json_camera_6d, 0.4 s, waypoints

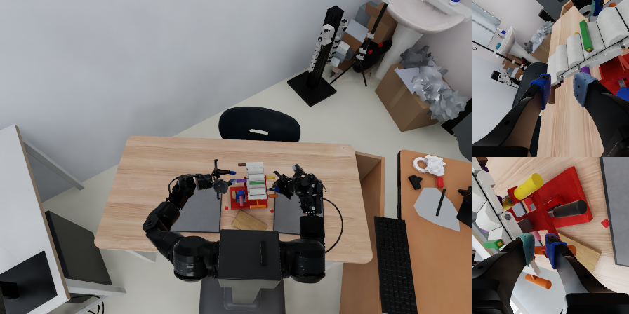R 168 123 1164, -57 15 81, 68 64 36, 8. L -9 80 1128, 93 -15 34, 4 95 30, 23. Camera 1246, -2 -47 -88
{"right": {"position": [0.168, 0.123, 1.164], "rotation": [0.465, -0.749, 0.473, 0.677, 0.645, 0.356], "gripper": 0.008}, "left": {"position": [-0.009, 0.080, 1.128], "rotation": [0.368, 0.261, -0.892, 0.042, 0.954, 0.296], "gripper": 0.023}}

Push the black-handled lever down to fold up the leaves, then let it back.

{"right": {"position": [0.171, 0.127, 1.180], "rotation": [0.469, -0.724, 0.505, 0.658, 0.668, 0.347], "gripper": 0.008}, "left": {"position": [-0.009, 0.083, 1.129], "rotation": [0.368, 0.254, -0.895, 0.039, 0.957, 0.288], "gripper": 0.023}}
